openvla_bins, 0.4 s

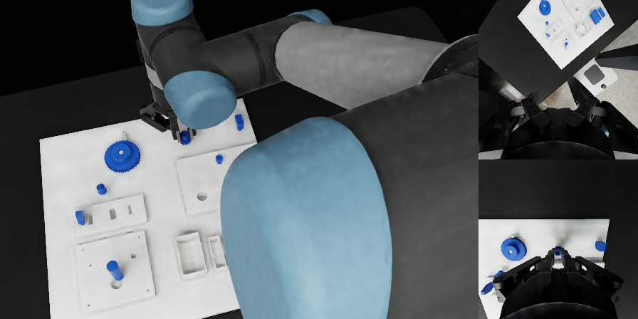R -97 -51 850, 0 51 86, 97 -21 13, 14. L -288 136 420, -2 50 86, 90 39 -20, 85. Camera 757, 1 -51 -86

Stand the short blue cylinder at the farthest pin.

48 119 115 157 111 138 0 128 128 128 128 128 128 255
